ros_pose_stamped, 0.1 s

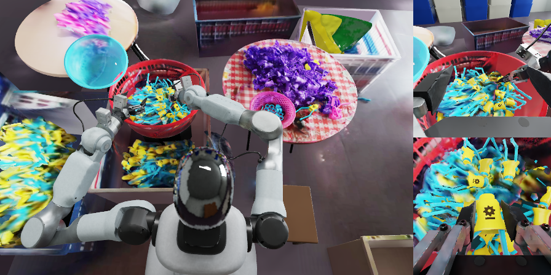R 689 217 21, 50 50 -70, 50 -83 -23, 33. L 540 330 215, 93 -25 -25, -27 -96 -2, 92. Camera -100 -6 1044, 47 1 -88, 6 -100 2
right_pose: {position: {x: 0.6885, y: 0.2169, z: 0.0212}, orientation: {x: -0.900, y: -0.205, z: -0.326, w: 0.203}}
right_gripper: {position: 0.0326}
left_pose: {position: {x: 0.5399, y: 0.3302, z: 0.2153}, orientation: {x: 0.783, y: -0.113, z: 0.607, w: 0.074}}
left_gripper: {position: 0.0922}

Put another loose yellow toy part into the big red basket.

right_pose: {position: {x: 0.6883, y: 0.2210, z: -0.0161}, orientation: {x: -0.905, y: -0.206, z: -0.316, w: 0.199}}
right_gripper: {position: 0.0000}
